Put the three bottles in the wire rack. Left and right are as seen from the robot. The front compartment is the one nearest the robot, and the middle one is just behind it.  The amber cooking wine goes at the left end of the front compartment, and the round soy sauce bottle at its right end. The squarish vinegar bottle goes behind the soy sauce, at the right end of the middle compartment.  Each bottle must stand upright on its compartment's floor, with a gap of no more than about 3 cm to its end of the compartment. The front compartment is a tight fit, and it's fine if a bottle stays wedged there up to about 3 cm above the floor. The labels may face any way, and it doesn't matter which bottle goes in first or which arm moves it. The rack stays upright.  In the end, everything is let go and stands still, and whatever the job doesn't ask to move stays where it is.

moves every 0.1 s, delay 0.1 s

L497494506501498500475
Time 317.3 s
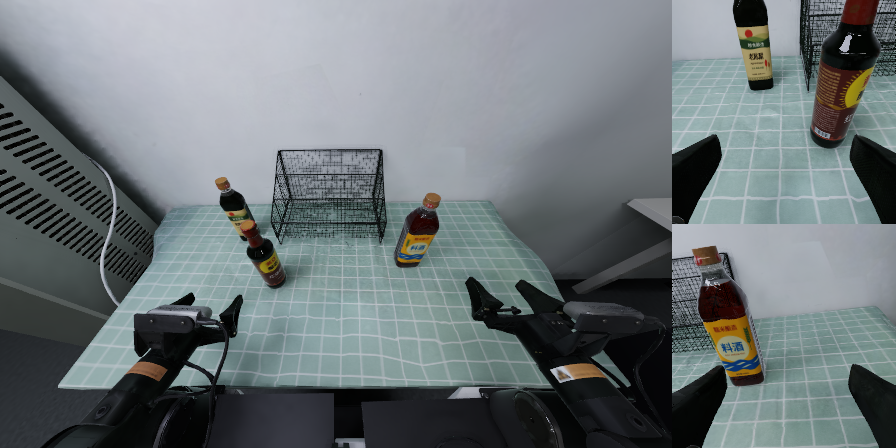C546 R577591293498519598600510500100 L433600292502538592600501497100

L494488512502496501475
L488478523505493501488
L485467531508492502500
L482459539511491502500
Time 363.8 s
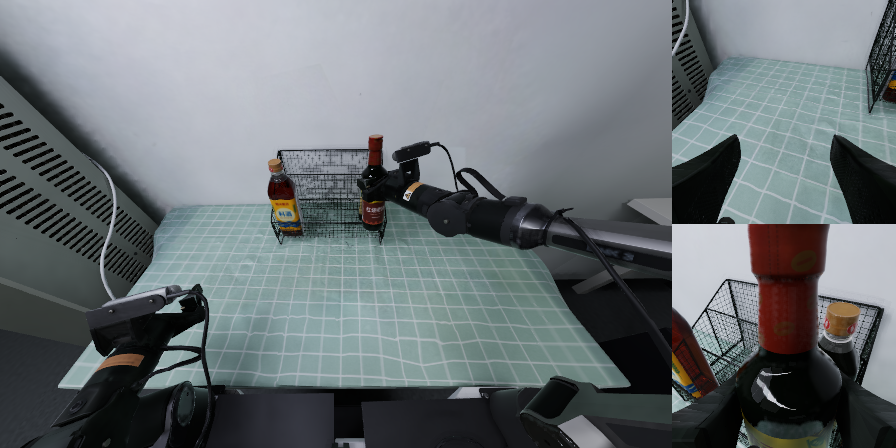C546 R519569354452526584587501549060 L417592292470538588595501531068

R502451502516500506490
R501452501515500507490
R501456501513500506490
R500464501511500505490
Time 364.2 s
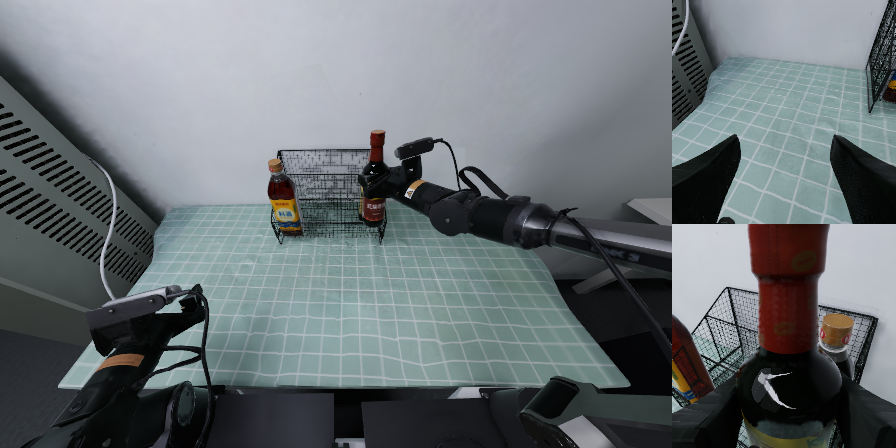C546 R520565354452521585587500549060 L417592292470538588595501531068

R500477500507500504490
R500491500503500502490
hold
R500505501
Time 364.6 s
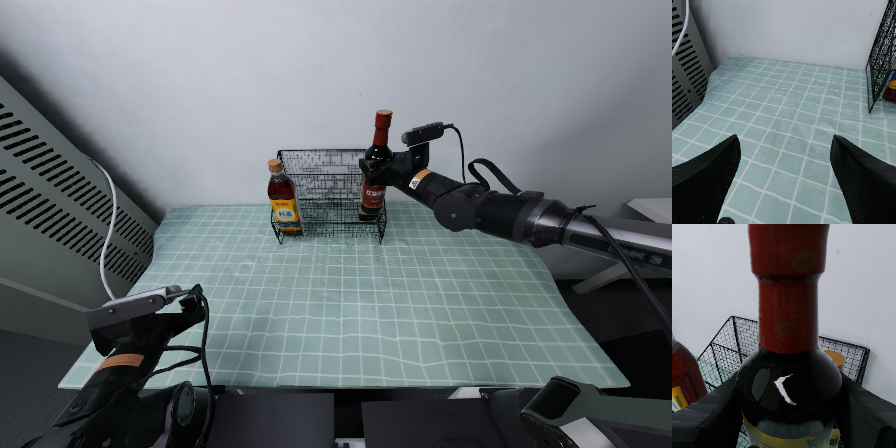C546 R520556355452511587587499549060 L417592292470538588595501531068

R500505500
R500505500
R500505500
R500504500
R500504500
R500504500
R500503500
R499502500
hold
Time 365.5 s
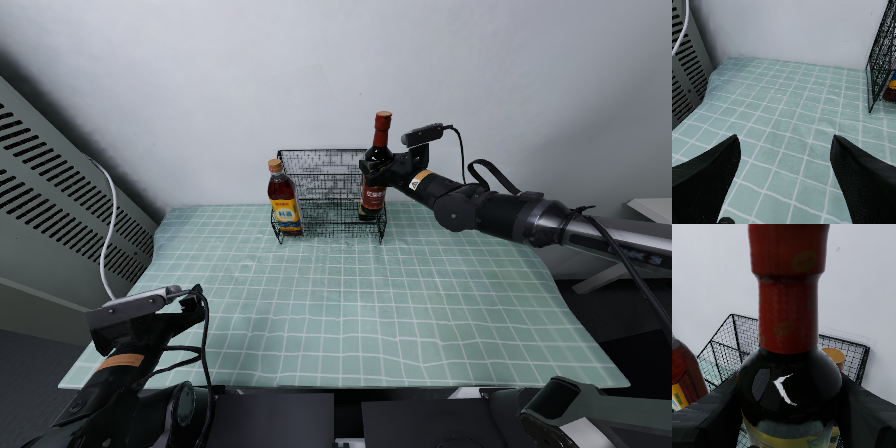C546 R520557355452512587587499549060 L417592292470538588595501531068

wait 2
R500504508
R500508515
R501511516502500501490
R502511514503500501490
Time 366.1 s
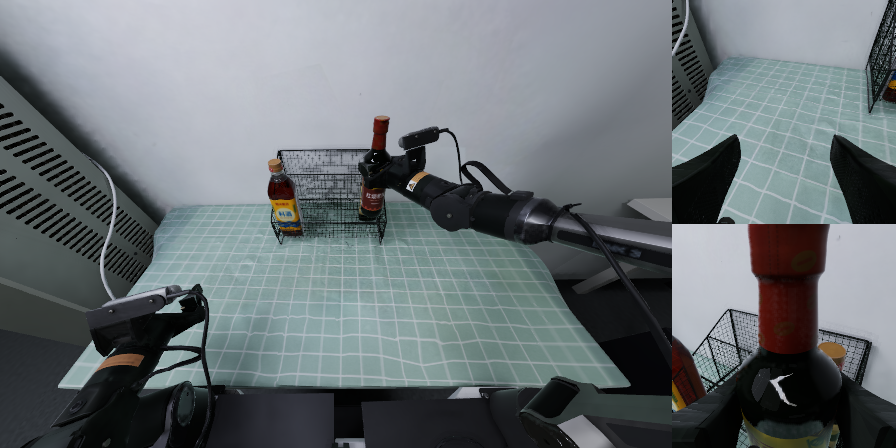C546 R520561357452514586587499549060 L417592292470538588595501531069

R501509511504500502490
R501510509504500502490
R502515505503500502490
R503519502
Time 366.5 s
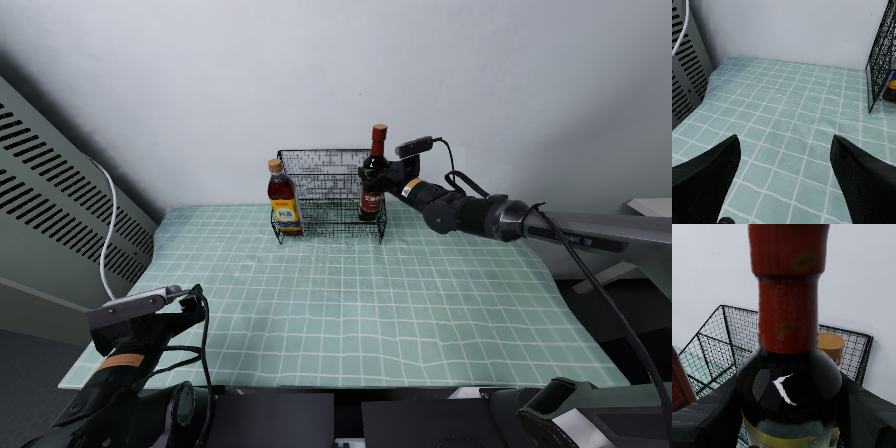C546 R520566361452512587587499548060 L417592292470538588595501531069

R504523500
R505524500
R504526500
R503526500
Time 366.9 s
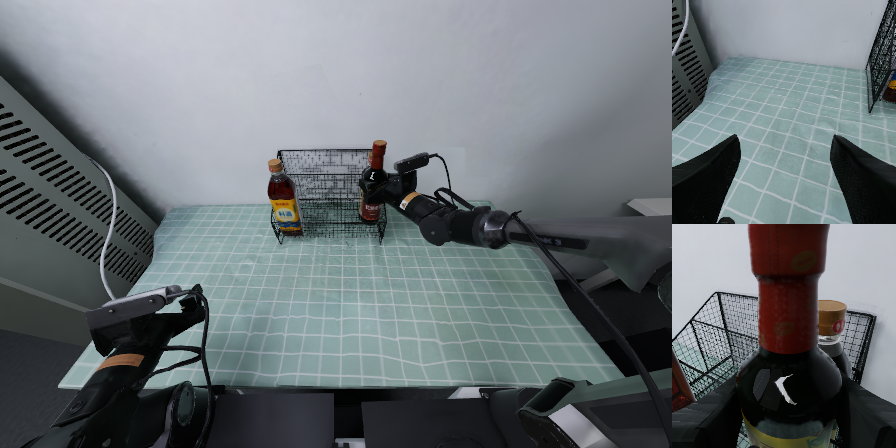C546 R521574361452512587588500548060 L417592292470538588595501531069

R502526499
R502526499
R496520499502500496490
R491523499500500491490
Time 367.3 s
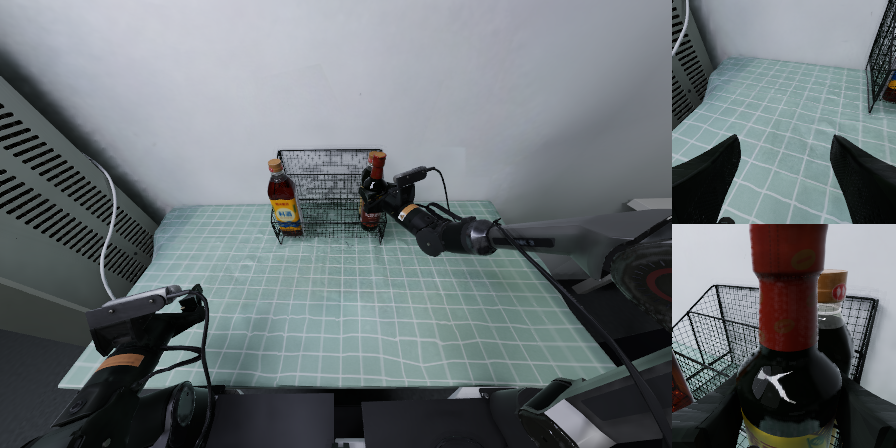C546 R522581361452509587587500548060 L417592292470538588595501531069

R489525499498500487490
R489527499497500486490
R498526500496500493490
R507526500495500500490
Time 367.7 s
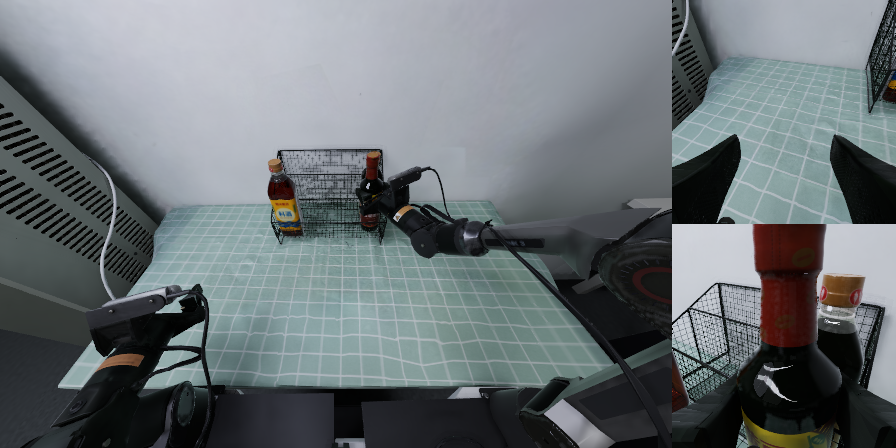C546 R519581361452507588587494548060 L417592292470538588595501531069

R512525499494499505490
R515525499493499507490
R516525499493500507490
R513525499493501504490
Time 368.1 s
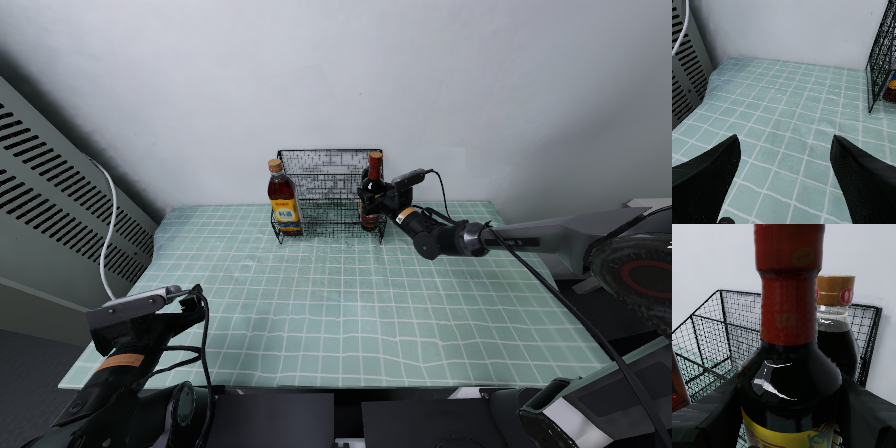C546 R521581361450502587587498550060 L417592292470538588595501531069

R511526499492501502490
R509526500492501501490
R505526500492501498490
R501526499492501494490
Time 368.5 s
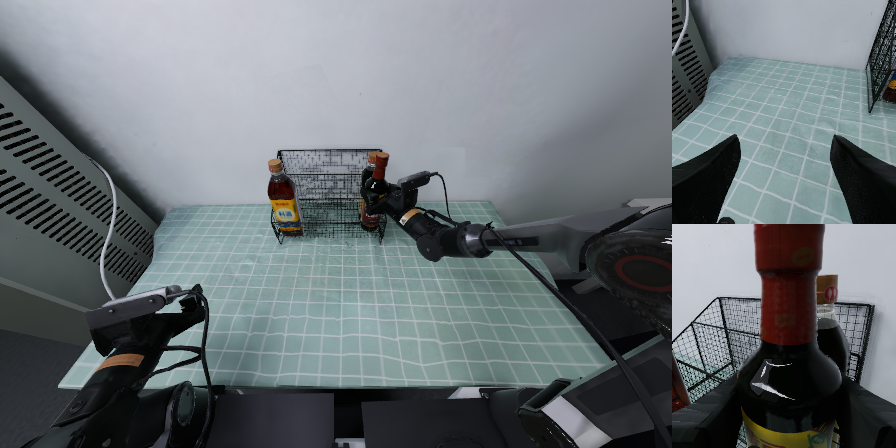C546 R523581361450500587587503550060 L417592292470538588595501531069

R497525499493501491490
R496525499493501491490
R498525499493501491490
R500525499493501492490
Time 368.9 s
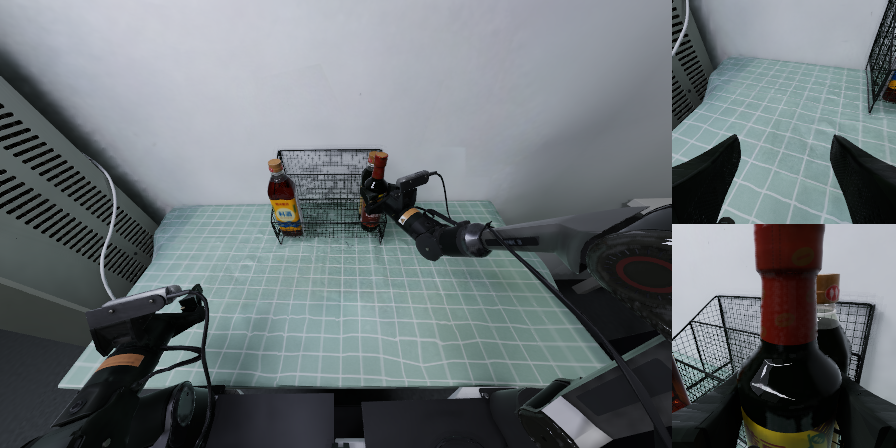C546 R522581361451501587587502549060 L417592292470538588595501531069

R501525499493501493490
R501525498493500494490
R501525498493500494490
R500524498493500495490
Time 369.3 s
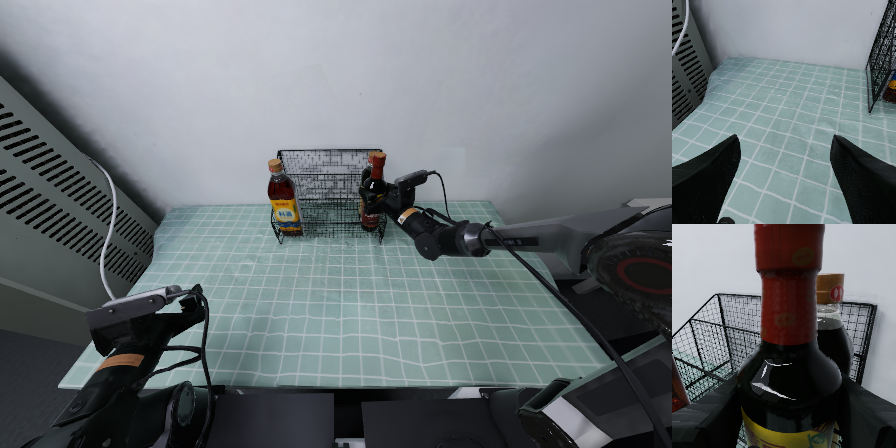C546 R522581361451502587587501549060 L417592292470538588595501531069

R501523498494500495490
R501521498494500495490
R501520498494500496490
R502520498494500496490
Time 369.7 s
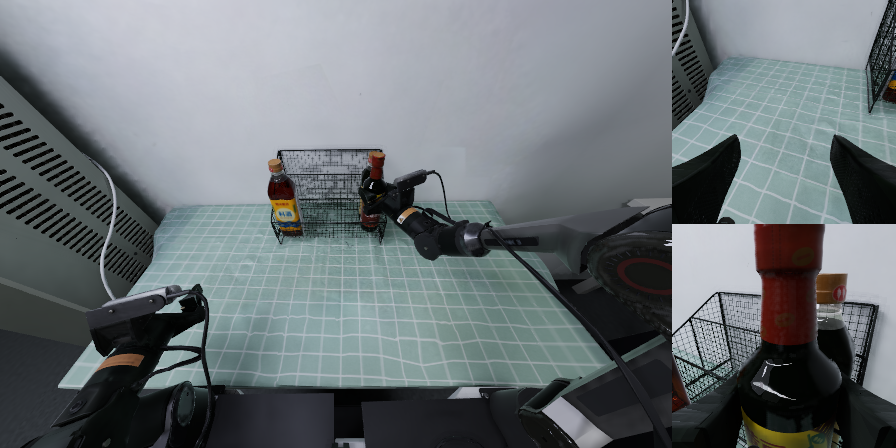C546 R521581361451502587587500549060 L417592292470538588595501531069

R502519498495500497490
R502517498495501497490
R502515499496501498490
R502515499496500498490
R502514499496500498490
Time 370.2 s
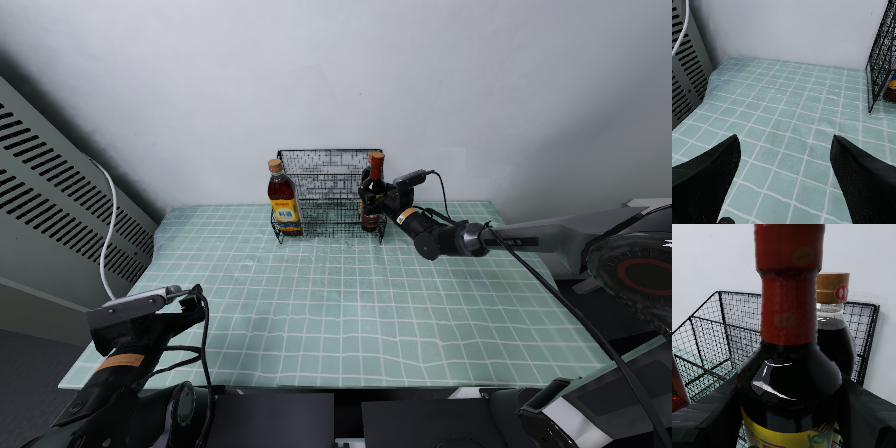C546 R521581361451502587587499549060 L417592292470538588595501531069

R502513499496500498490
R502512499496500499490
R502510500497500499490
R502509500
R502508500
R501508500
R501508500
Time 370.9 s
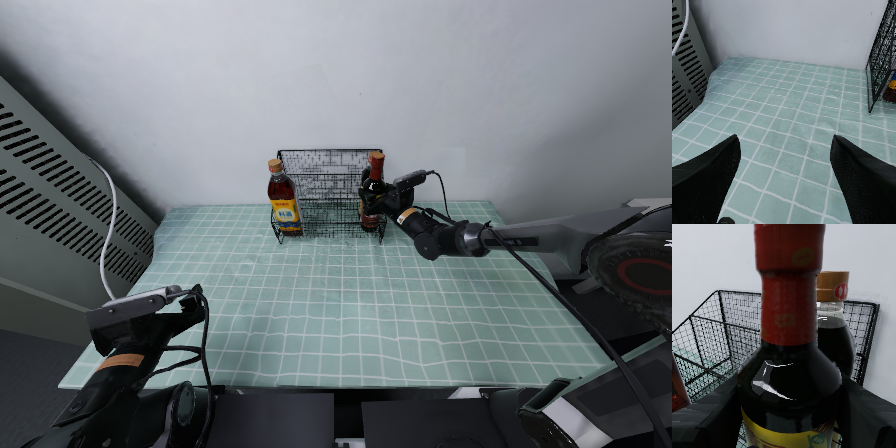C546 R521581361451503587587499549060 L417592292470538588595501531069

R501508500
R501507500
R501507500
R501507500
R501507500
R501507500
R501507500
R501506500
R501506500
R500506500
R501506500
R501506500
R500500500498501499521
R500494500498501499521
R508495486499500500517
R511470475509499506500
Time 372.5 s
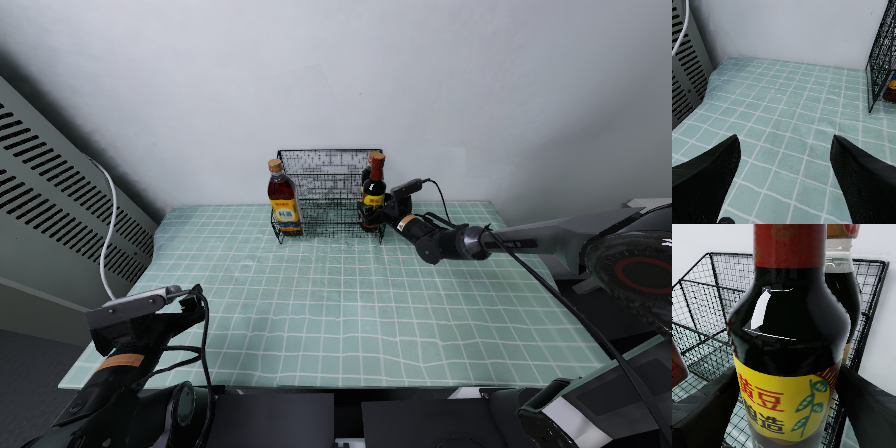C546 R523591359452516586587498549077 L417592292470538588595501531069

R519448461514499510500
R524441451515499510500
R520437456516499511500
R514438464517499511500
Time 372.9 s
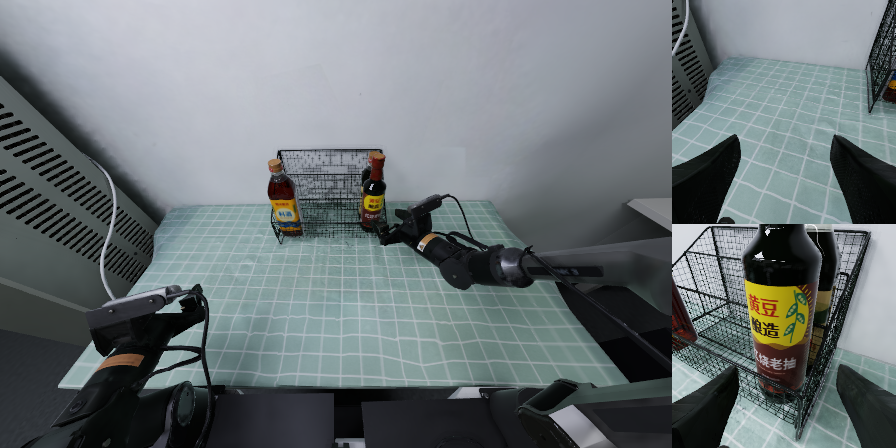C546 R533595343454525585587497548080 L417592292470538588595501531069

R504443483516499511500
R497446496516499511500
R493449504516499511500
R493450506515499510500
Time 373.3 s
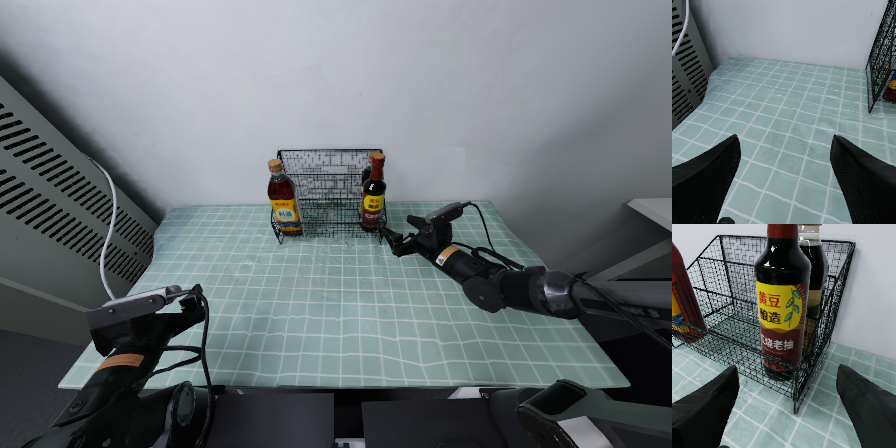C546 R537592335454524586588497548080 L417592292470538588595501531069

R493450506515499511500
R493450506515499511500
R493456506514499509500
R494467504511499507500
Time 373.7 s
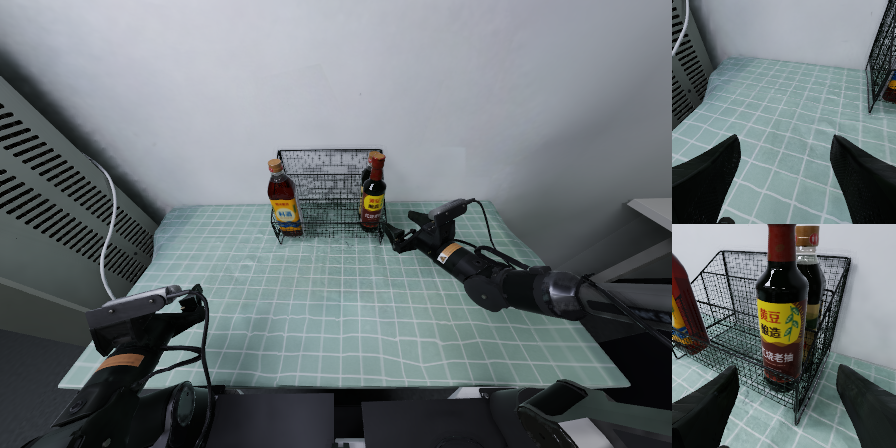C546 R537588335453519586588498548080 L417592292470538588595501531069

R496479502507499504500
R498490501504499502500
R499496500
hold
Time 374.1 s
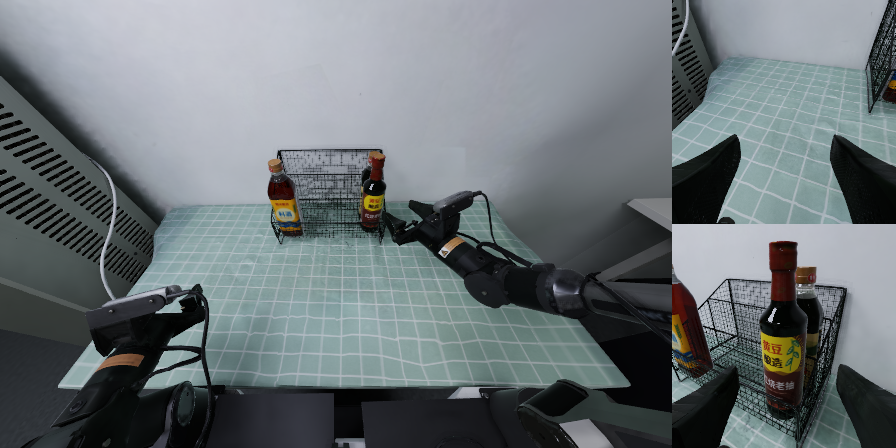C546 R536580337452508587588499548080 L417592292470538588595501531069

hold
hold
hold
hold
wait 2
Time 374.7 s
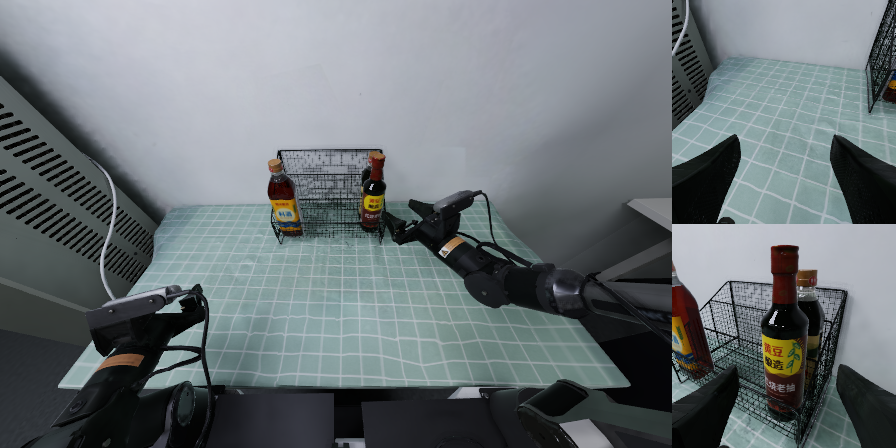C546 R536580337452507587587498549080 L417592292470538588595501531069

hold
hold
hold
hold
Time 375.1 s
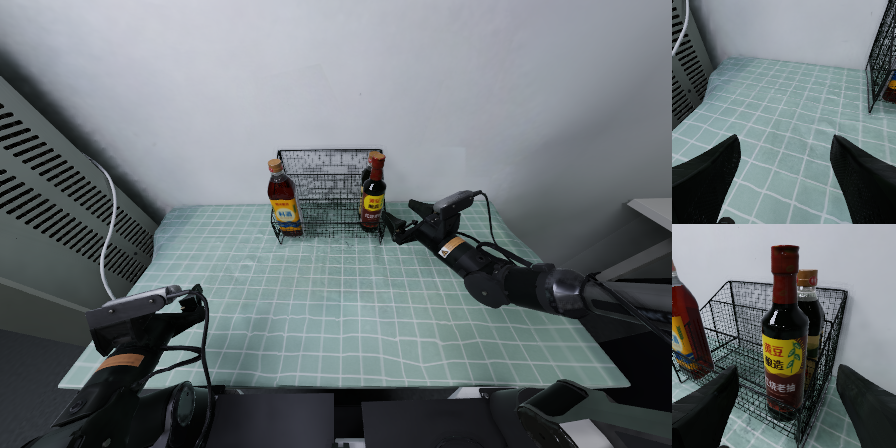C546 R536580337452507587587498549080 L417592292470538588595501531069

hold
hold
hold
hold
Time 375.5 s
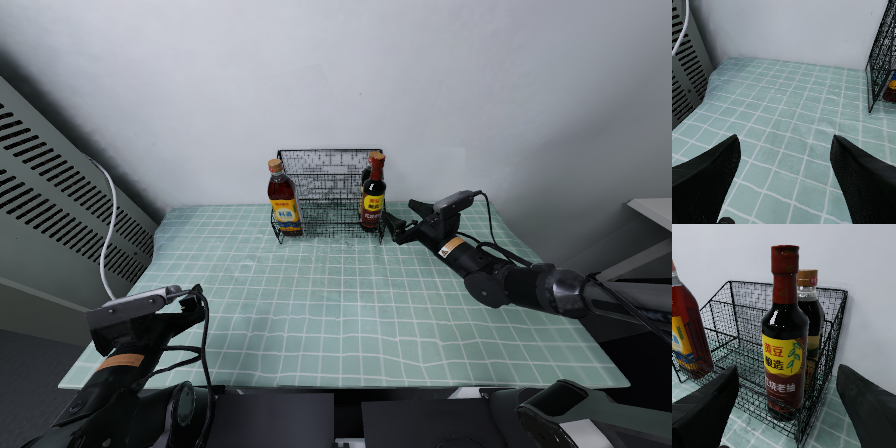C546 R536580337452507587587498549080 L417592292470538588595501531069

done
